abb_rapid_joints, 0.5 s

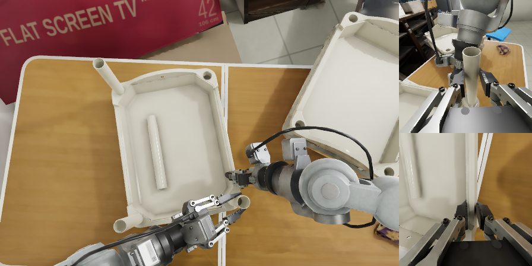R joints -3 49 -68 110 129 -16 42, 334 37 59, 7 45 -89, 20 -88 -42, 17. L joints 51 -10 37 -132 -39 -7 0, 271 33 212, 41 -81 -42, -89 -46 0, 24. Camera 284 118 841, 20 0 -98, 4 -100 0
T_ROB_R: MoveAbsJ [-3.2,48.9,-68.4,109.8,128.9,-16.3,41.6], vmax, fine, tool0;
T_ROB_R: g_MoveTo 17.3;
T_ROB_L: MoveAbsJ [50.8,-10.2,37.1,-131.8,-38.7,-6.8,0.2], vmax, fine, tool0;
T_ROB_L: g_MoveTo 24.1;

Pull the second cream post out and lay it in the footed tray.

T_ROB_R: MoveAbsJ [-4.4,47.8,-69.2,109.0,126.7,-16.3,39.4], vmax, fine, tool0;
T_ROB_R: g_MoveTo 0.0;
T_ROB_L: MoveAbsJ [50.0,-9.1,36.3,-134.3,-40.2,-5.3,-0.2], vmax, fine, tool0;
T_ROB_L: g_MoveTo 0.0;
